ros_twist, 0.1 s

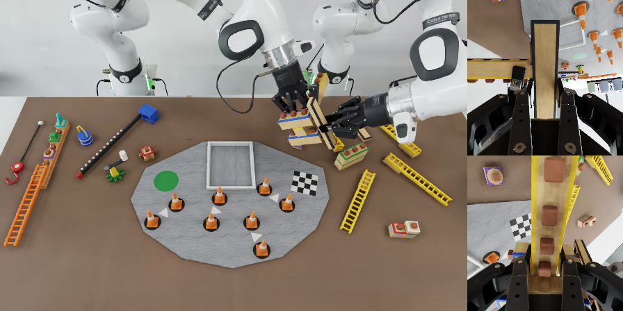R 421 195 197, 45 42 -79, 28 77 57, 33. L 483 232 244, -27 -71 -65, 92 -39 4, 31. Camera 1055 -45 890, -59 4 -81, 3 100 3

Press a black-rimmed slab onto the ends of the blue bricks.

right_twist: {linear: {x: 0.002, y: -0.002, z: -0.005}, angular: {x: 0.00, y: 0.00, z: 0.00}}
right_gripper: {position: 0.000}
left_twist: {linear: {x: -0.003, y: 0.004, z: -0.004}, angular: {x: -0.15, y: -0.08, z: 0.17}}
left_gripper: {position: 0.000}
